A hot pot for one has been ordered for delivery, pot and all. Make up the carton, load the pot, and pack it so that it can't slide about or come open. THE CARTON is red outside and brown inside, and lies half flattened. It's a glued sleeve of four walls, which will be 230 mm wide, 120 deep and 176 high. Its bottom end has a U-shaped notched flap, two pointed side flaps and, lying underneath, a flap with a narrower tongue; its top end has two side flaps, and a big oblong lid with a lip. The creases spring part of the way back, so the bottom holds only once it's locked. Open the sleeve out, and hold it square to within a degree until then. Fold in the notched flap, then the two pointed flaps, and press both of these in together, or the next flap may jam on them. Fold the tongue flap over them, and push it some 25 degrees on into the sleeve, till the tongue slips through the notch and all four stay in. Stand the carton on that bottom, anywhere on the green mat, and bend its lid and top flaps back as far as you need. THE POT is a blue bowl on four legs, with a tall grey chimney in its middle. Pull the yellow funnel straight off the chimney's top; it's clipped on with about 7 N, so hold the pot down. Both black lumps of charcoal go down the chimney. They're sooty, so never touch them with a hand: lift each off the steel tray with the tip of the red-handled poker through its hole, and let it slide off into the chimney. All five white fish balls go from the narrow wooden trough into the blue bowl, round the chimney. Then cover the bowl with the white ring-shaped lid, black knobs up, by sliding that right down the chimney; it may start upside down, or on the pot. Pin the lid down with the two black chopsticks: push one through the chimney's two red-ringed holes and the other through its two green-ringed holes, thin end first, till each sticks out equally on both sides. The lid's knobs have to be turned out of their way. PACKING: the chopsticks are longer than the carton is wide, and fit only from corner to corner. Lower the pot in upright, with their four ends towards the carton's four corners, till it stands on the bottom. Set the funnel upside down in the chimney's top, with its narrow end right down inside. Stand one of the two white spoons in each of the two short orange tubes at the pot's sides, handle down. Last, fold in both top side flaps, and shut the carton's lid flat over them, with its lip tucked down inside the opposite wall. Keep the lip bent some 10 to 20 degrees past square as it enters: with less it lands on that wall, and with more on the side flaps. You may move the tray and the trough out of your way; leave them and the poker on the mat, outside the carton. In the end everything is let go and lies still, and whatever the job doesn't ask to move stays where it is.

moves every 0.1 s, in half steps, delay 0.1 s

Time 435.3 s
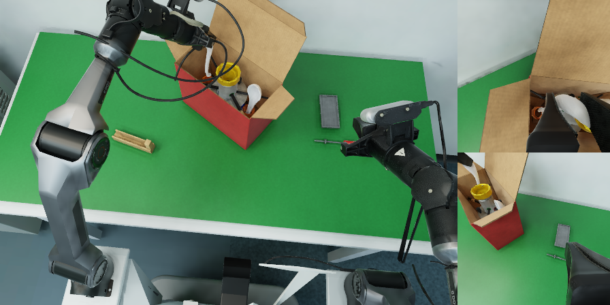C568 R567657327478558579597500526000 L491663383552575541576481438034

L501528496
L499534496
L499536498
L501534498501500502490
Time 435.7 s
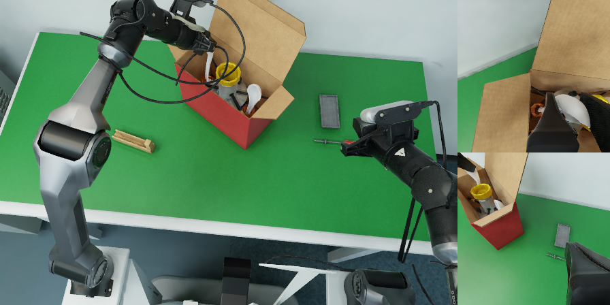C568 R567657327478558579597500526000 L491668382550577539577480440034

L502530499501500504490
L509534498499502510490
L513540499498502516490
L512552501496502522490
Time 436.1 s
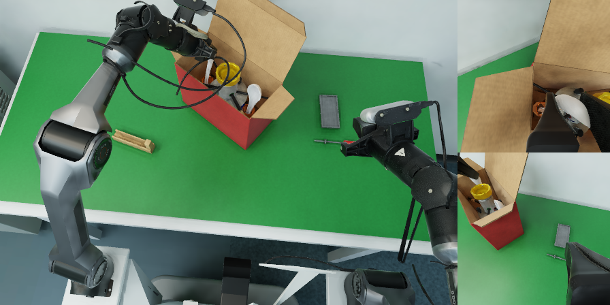C568 R567657327478558579597500526000 L491673381548579538577483439034

L510558501494502523490
L506544500495502519490
L502530499494500513490
L500514500498500506514
